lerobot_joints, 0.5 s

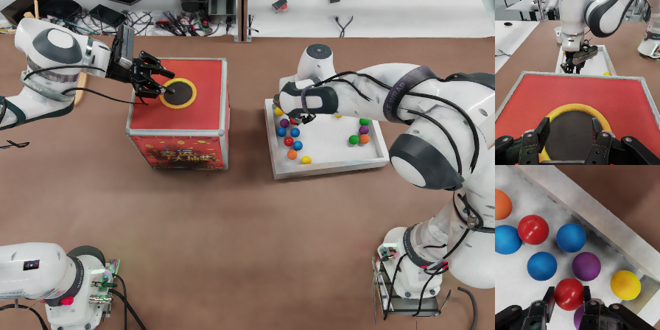R joints 64 29 -34 -120 28 142 -119, 502 -229 62, 0 2 -100, 76 65 1, 34. L joints 2 -2 -21 -127 -69 123 114, 488 185 326, 0 -83 -56, -100 0 0, 52. Camera -73 23 1027, 38 -5 -92, -9 -100 2
{"right_j1.pos": 63.5, "right_j2.pos": 29.0, "right_j3.pos": -33.5, "right_j4.pos": -120.0, "right_j5.pos": 28.1, "right_j6.pos": 142.4, "right_j7.pos": -118.6, "right_grip.pos": 40, "left_j1.pos": 2.1, "left_j2.pos": -2.1, "left_j3.pos": -21.3, "left_j4.pos": -127.5, "left_j5.pos": -68.9, "left_j6.pos": 123.3, "left_j7.pos": 113.9, "left_grip.pos": 61}

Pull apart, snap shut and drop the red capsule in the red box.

{"right_j1.pos": 67.1, "right_j2.pos": 7.3, "right_j3.pos": -37.3, "right_j4.pos": -127.9, "right_j5.pos": 31.9, "right_j6.pos": 134.8, "right_j7.pos": -110.1, "right_grip.pos": 0, "left_j1.pos": 0.4, "left_j2.pos": -15.9, "left_j3.pos": -21.6, "left_j4.pos": -132.2, "left_j5.pos": -69.2, "left_j6.pos": 119.3, "left_j7.pos": 105.0, "left_grip.pos": 62}
